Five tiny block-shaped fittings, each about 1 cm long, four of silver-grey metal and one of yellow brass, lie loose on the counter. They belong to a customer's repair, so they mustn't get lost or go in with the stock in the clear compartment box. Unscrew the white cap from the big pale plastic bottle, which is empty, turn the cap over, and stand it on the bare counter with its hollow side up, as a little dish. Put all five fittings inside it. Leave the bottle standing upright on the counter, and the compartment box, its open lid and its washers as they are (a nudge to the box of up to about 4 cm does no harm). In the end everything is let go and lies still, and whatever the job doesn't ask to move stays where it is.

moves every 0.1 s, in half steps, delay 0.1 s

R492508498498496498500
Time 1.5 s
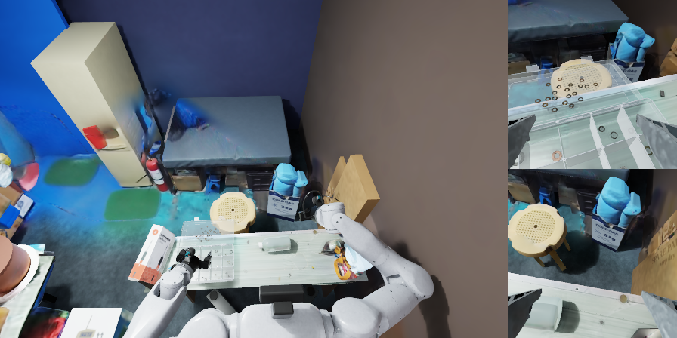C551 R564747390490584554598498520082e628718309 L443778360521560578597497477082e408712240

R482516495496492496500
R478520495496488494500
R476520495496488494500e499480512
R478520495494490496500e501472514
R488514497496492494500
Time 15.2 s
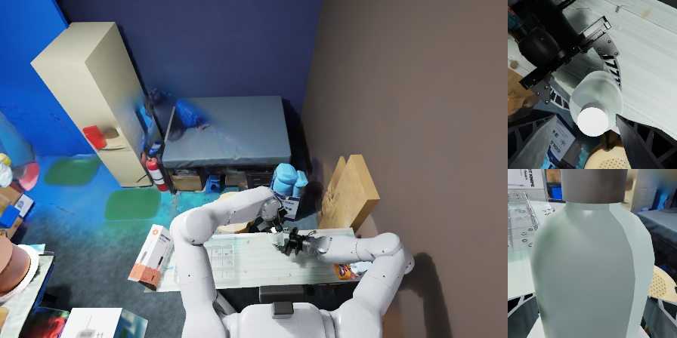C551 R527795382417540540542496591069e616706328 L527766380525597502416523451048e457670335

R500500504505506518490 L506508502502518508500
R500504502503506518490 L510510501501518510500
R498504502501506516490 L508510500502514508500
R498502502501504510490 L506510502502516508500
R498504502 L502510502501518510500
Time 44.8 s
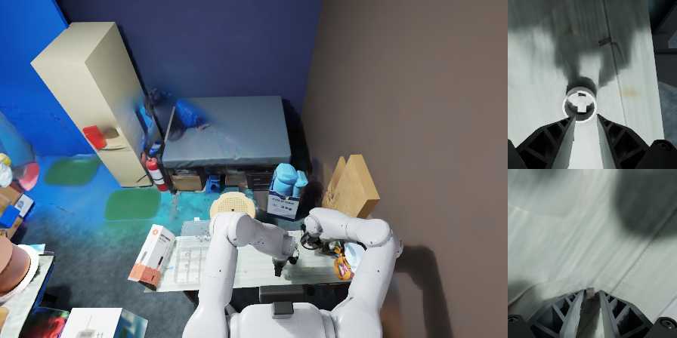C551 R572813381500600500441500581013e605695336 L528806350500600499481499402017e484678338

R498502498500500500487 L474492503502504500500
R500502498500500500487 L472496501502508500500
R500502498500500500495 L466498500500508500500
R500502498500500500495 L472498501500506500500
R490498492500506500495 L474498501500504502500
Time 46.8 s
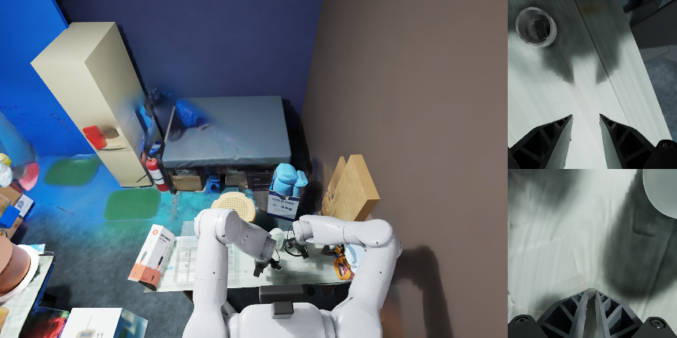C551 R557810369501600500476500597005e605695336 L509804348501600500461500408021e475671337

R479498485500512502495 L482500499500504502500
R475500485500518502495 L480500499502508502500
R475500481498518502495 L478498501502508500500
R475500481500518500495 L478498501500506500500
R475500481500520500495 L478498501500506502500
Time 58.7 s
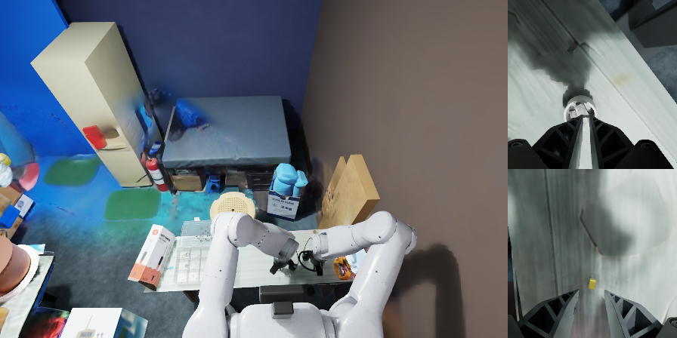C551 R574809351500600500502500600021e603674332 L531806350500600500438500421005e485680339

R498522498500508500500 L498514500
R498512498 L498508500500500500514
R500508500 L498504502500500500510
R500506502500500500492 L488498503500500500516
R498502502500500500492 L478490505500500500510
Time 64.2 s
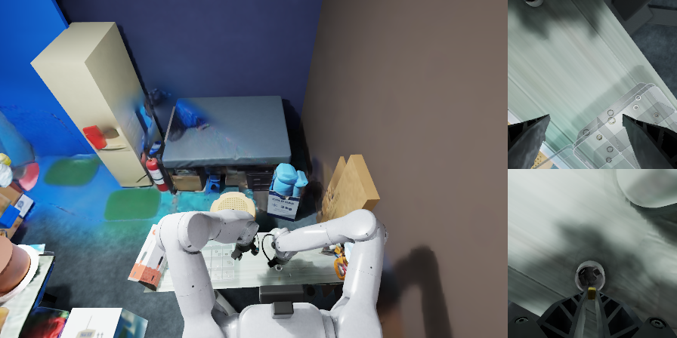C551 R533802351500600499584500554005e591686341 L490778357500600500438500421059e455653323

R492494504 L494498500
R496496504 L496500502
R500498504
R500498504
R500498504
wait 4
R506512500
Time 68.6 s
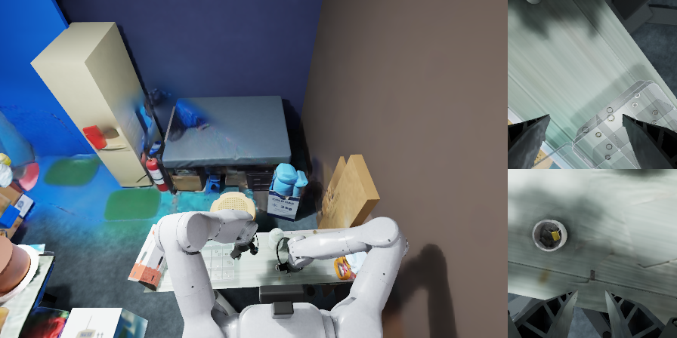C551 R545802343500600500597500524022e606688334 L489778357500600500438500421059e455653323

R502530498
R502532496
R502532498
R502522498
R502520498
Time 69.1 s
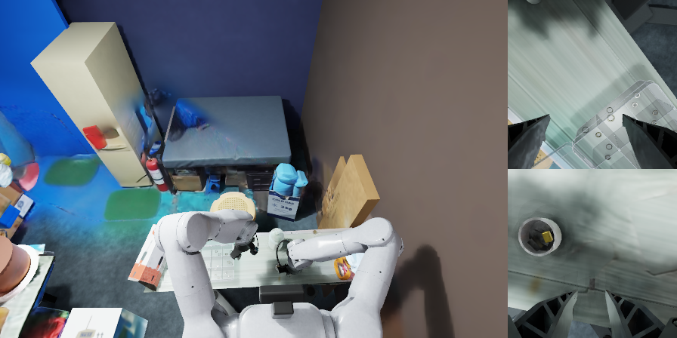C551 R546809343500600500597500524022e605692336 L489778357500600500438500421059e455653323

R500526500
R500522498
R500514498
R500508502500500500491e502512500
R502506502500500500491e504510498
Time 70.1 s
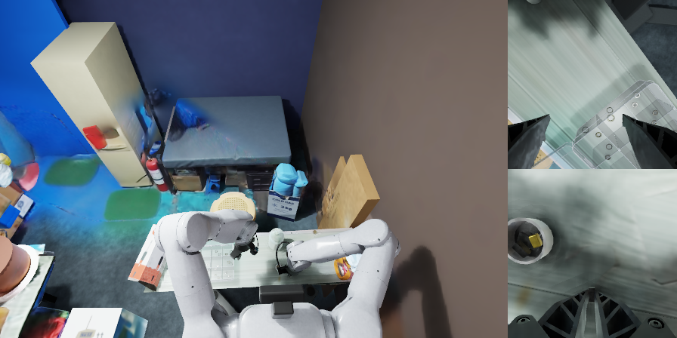C551 R546813343500600500597500524004e604696337 L489778357500600500438500421059e455653323

R484486507500488500500
R477480513500484500500
R479482517502486500497
R479482517502486500497
R477482517500486500497
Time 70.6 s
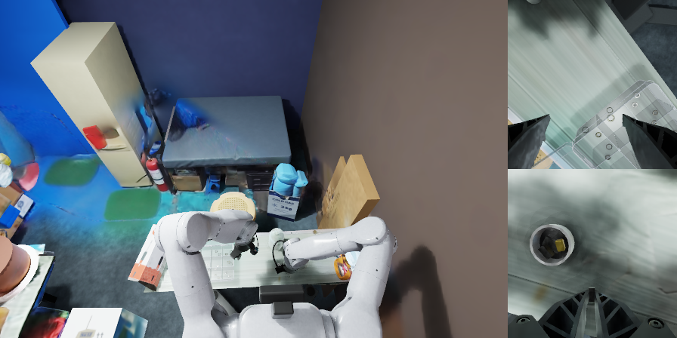C551 R542810344500600499594500534004e601694338 L489778357500600500438500421059e455653323

R475482519502486502497
R477482517502486502497
R479482517500488500497
R479480519502490500497
R477480517502490500497
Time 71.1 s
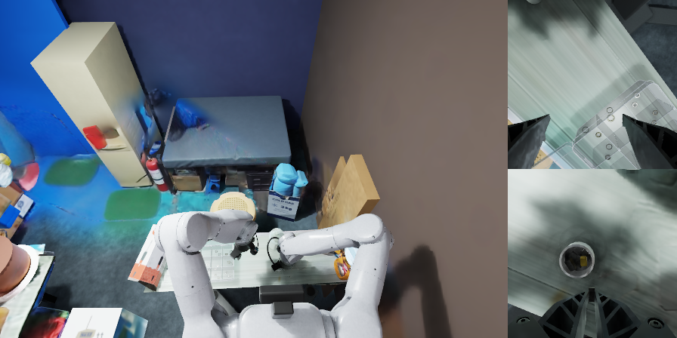C551 R537806348500600499589500545004e597691340 L489778357500600500438500421059e455653323

R477480515500490500497
R477480515500490500497
R479482515502490500497
R488490509
R494496506e502506500
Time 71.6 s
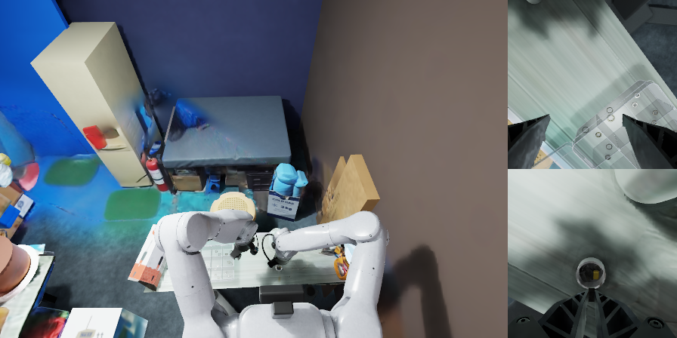C551 R533801351500600500585500553004e594689341 L489778357500600500438500421059e455653323

R498500502e504506500
hold
hold
hold
R500512504
R498524506
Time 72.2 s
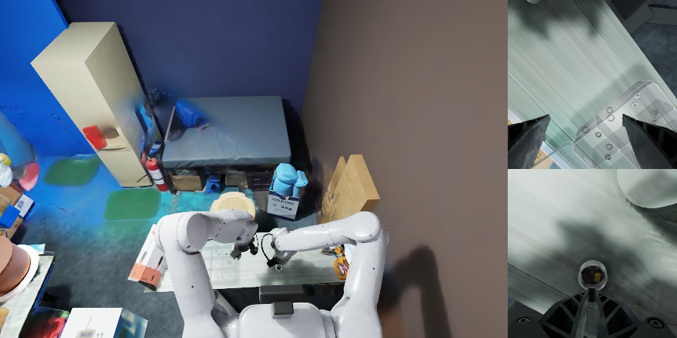C551 R532802352500600500585500553004e594690341 L489778357500600500438500421059e455653323

R496530502
R494524500
R496520498
R498520498
R500514498500500500514
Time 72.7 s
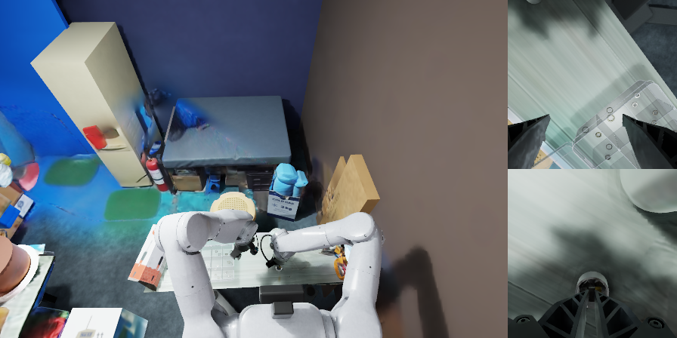C551 R531807352500600500585500553004e592693342 L489778357500600500438500421059e455653323

R500506498500500500510
R500490498500500500523
R500478498498500500516
R500468500500500500509
R498466504
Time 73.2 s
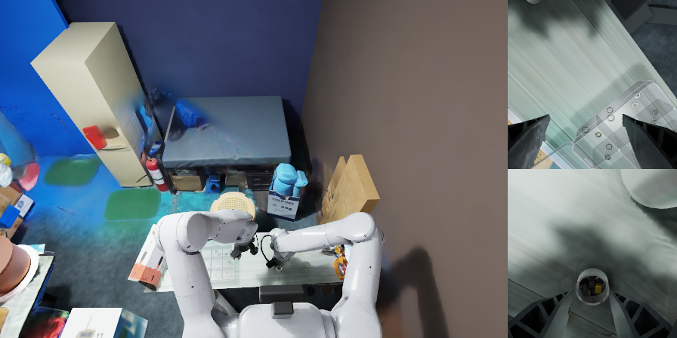C551 R532806352500600500585500553028e592692342 L489778357500600500438500421059e455653323

R498472500
R498472500500500500531
R498470500500500500531
R498468502500500502518e514490493
R498468500e516492493
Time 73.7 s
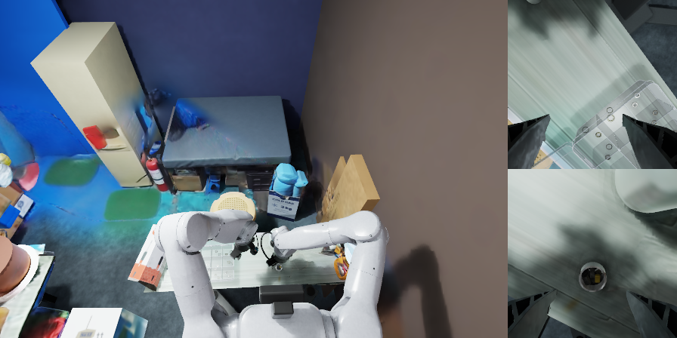C551 R532799352500600500585500553058e594688340 L489778357500600500438500421059e455653323

R498468500
R498468500
R500468502
R500480502
R498492502
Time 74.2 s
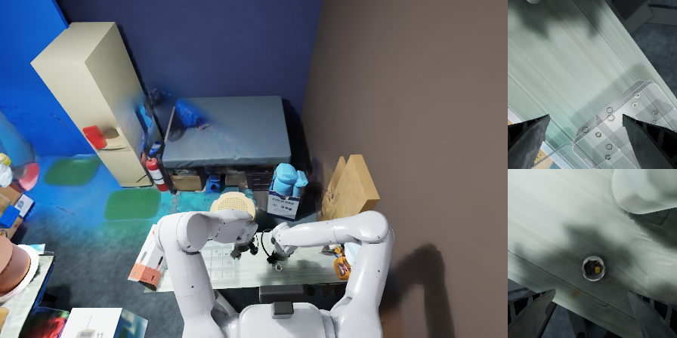C551 R532792352500600500585500553059e597685339 L489778357500600500438500421059e455653323

hold
hold
hold
hold
hold
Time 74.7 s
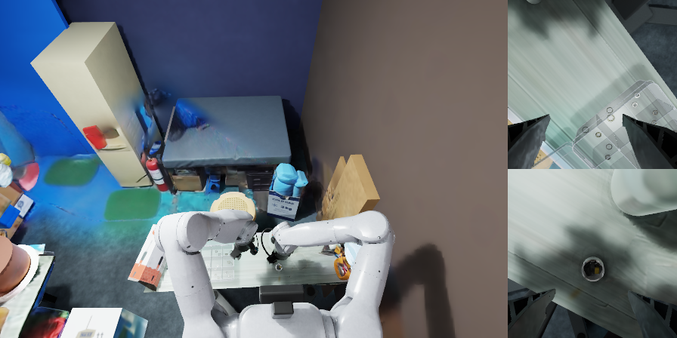C551 R532791352500600500585500552059e597684339 L489778357500600500438500421059e455653323

hold
hold
hold
hold
hold
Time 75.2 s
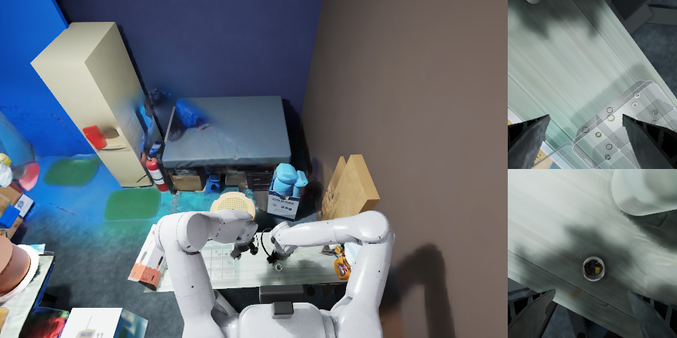C551 R531791352500600500585501553059e597684339 L489778357500600500438500421059e455653323

hold
hold
hold
hold
hold
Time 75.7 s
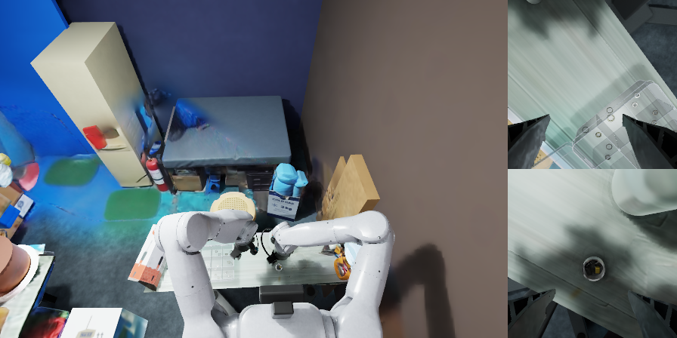C551 R531791352500600500585501553059e597684339 L489778357500600500438500421059e455653323

done
